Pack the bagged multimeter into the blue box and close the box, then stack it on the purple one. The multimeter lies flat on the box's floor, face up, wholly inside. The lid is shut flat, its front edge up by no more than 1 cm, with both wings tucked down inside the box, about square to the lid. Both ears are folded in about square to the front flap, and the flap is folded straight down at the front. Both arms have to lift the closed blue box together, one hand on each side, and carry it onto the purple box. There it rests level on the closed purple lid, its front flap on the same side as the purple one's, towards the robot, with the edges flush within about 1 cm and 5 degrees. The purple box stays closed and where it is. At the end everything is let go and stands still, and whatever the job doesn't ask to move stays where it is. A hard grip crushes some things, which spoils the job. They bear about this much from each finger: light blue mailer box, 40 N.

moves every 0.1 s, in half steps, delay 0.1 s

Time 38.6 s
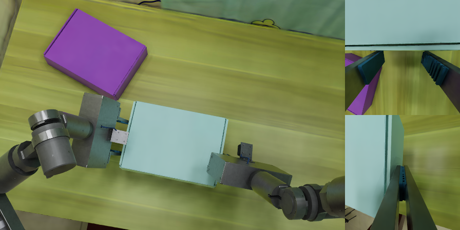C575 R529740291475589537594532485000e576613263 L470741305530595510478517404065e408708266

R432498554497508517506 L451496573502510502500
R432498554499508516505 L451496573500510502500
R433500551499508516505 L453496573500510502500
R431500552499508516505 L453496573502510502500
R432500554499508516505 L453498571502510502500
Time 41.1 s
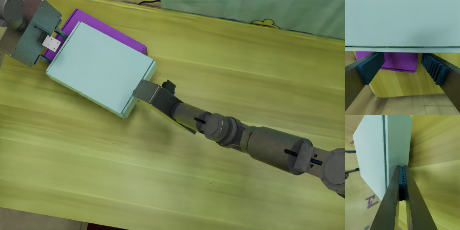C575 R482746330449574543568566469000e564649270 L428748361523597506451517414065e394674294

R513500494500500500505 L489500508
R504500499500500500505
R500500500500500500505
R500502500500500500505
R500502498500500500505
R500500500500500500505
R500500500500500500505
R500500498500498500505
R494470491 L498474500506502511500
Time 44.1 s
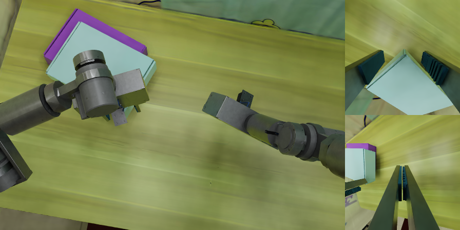C575 R527726315476589539586539466001e574605259 L471738317507600499404506472065e414683289

L496542503500502500500
L497542505
L494524513
L493506519
L493502521
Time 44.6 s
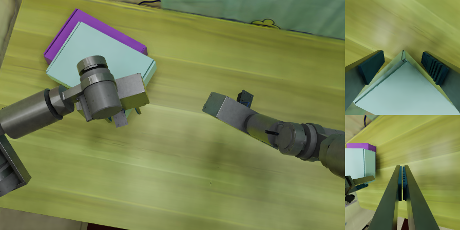C575 R527726315475589539586539466001e574605259 L471747319507600499404506473065e413685287

L493500519
L493498519
L491500520
L491500520e504498501
L493500519
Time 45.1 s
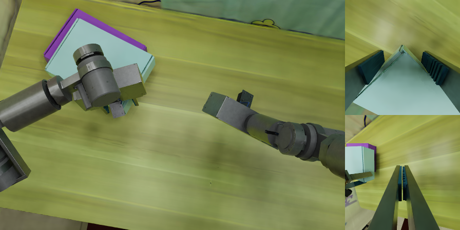C575 R527726315475589539586539466001e574605259 L469747324507600499404507474065e413683289

L496498511
L498498502
hold
hold
L496500511500502502500
L489500522
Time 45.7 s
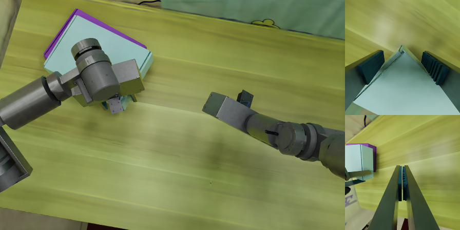C575 R527726315475589539586539466001e574605259 L468747326506600499404506474066e414682289

L488500524
L489500522500502498500
L489500522
L488500524500502500500
L489498520
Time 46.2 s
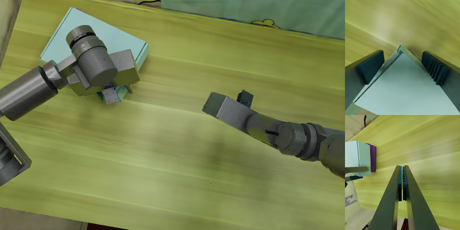C575 R527726315475589539586539466001e574605259 L465747333507600499403506476066e413679291

L492498515
L494500513
L494500513
L497500507
hold
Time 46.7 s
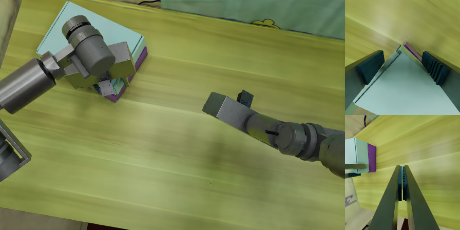C575 R527726315475589539586539466001e574605259 L463747336506600499403506476066e414677292

hold
hold
L502484488
L502468473
L488454478502502500495
L475442486502502502495
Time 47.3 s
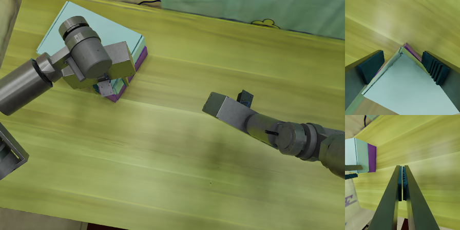C575 R527726315475589539586539466001e574605259 L463741334507600500403507476064e411677292

L442462507507492507483
L416482530514484512484
L403492536516482514481
L403494536516482514484
L403494536516482514480
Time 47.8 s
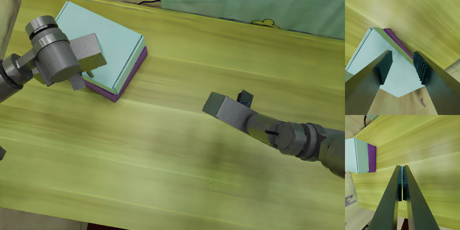C575 R527726315475589539586539466001e574605259 L444734339498599511406502466035e399679293

L405492536516484514484
L407498536517482515484
L410502535516482514487
L445518521510490509500
L475534510
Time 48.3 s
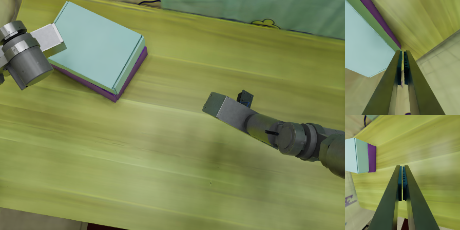C575 R527726315475589539586539466001e574605259 L419733349483595524413496452003e387680291

L492544503
L498548500
L503536504
L505520507
L506508509
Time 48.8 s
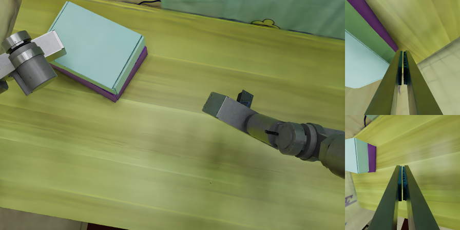C575 R527726315475589539586539466001e574605259 L417744350482595524413496451002e386684289

L506502511
L508500511
L508500511
L506500511
L506500511
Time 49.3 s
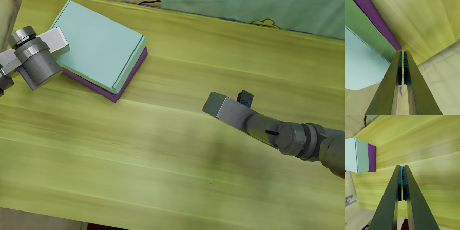C575 R527726315475589539586539466001e574605259 L419745352481595524413495451002e389683290

L505500505
hold
hold
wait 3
L497496480
L493492459
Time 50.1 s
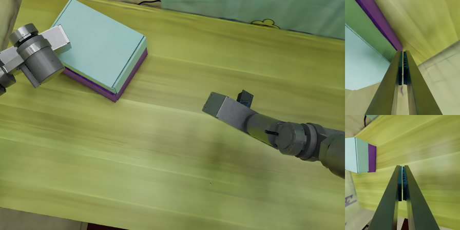C575 R527726315475589539586539466001e574605259 L420744353482595524413496451002e389683290

L514476435499500496500
L537462417
L545460414499502496500
L545458414499502494500
L545458414499500494500
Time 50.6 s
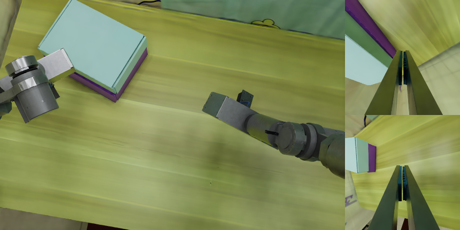C575 R527726315475589539586539466001e574605259 L427735334485596525413500451002e388688287

L545458414499500494500
L526478451
L506496489e513510494
Le507506495
hold
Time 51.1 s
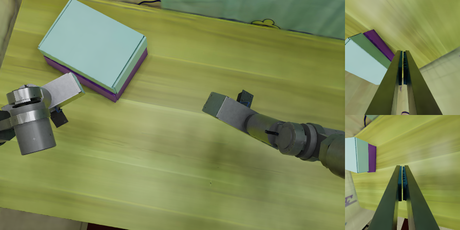C575 R527726315475589539586539466001e574605259 L434729320489596524413502451002e394691285

hold
hold
R500500500500500500540 L500500500500500500540
R500500500500500500540 L500500500500500500540
R500500500500500500540 L500500500500500500540
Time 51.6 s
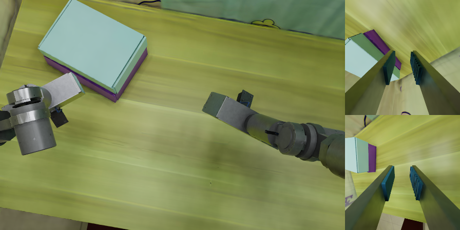C575 R527726315475589539586539466034e574605259 L434729320489596524413502451034e394691285

R500500500500500500532 L500500500500500500532
R500500500500500500513 L500500500500500500513
hold
hold
hold
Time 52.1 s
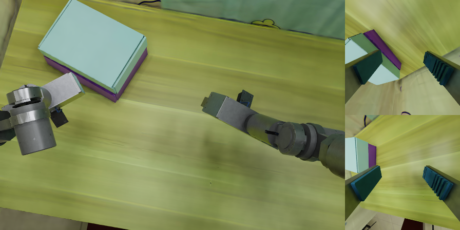C575 R527726315475589539586539466073e574605259 L434729320489596524413502451073e394691285

hold
hold
hold
hold
hold
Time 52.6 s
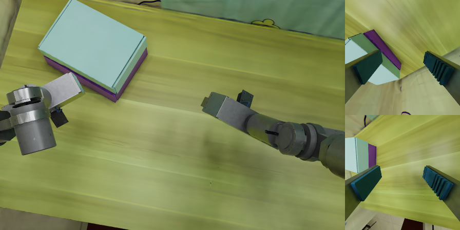C575 R527726315475589539586539466073e574605259 L434729320489596524413502451073e394691285

hold
hold
hold
hold
hold
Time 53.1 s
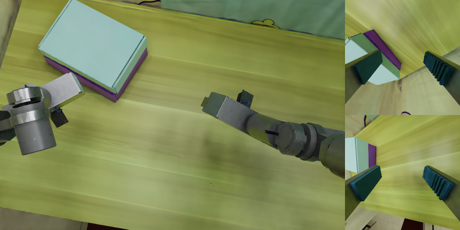C575 R527726315475589539586539466073e574605259 L434729320489596524413502451073e394691285

done
